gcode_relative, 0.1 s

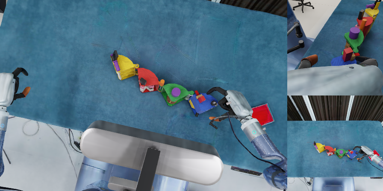R 403 -211 177, -25 78 -57, 95 30 0, 81, tips 0 85 130, -8 153 136, -13 79 74, -29 85 66, -47 88 59. L 332 440 224, 46 -38 -80, 89 24 40, 38, tips -1 99 117, 14 134 135, 23 76 92, 36 81 76, 55 87 71. Camera 216 -5 1103, 18 4 -98, 23 -97 0

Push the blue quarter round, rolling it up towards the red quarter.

T1 G91 G1 X1.7 Y-4.2 Z-7.6 A1.7 B1.1 C-4.3 S88.7
T2 G91 G1 X0.0 Y0.0 Z0.0 A0.0 B0.0 C0.0 S45.2
